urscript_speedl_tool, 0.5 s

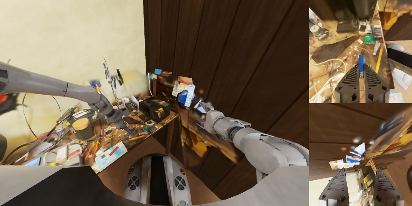R 276 316 423, 0 35 94, -1 94 -35, 119. L -202 545 489, 28 93 24, 63 0 -77, 17. Base. Camera 573, 0 50 87, 100 0 0

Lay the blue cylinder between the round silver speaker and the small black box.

speedl(in_tool([0.000, 0.000, 0.000, 0.00, 0.00, 0.00]), a=5) # right
rq_move(3) # right
speedl(in_tool([0.039, -0.014, -0.051, 0.00, 0.01, 0.00]), a=5) # left
rq_move(231) # left
set_base([0.000, 0.000, 0.000])
